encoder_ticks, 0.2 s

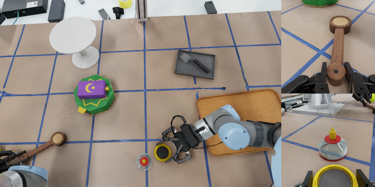R joints 82 -69 139 -110 -40 -148, 259 -67 15, -39 83 -41, 90 43 0, 70. L joints 2 -100 -143 -80 61 160, 255 508 22, 51 -67 -53, -80 -60 0, 31. Camera 180 -19 796, 41 4 -91, -2 -100 -5
2984,1258,3632,802,1594,367,70,2069,909,421,1139,2737,3866,31

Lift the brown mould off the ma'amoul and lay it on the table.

2983,1201,3626,865,1592,366,62,2068,958,431,1080,2736,3866,20
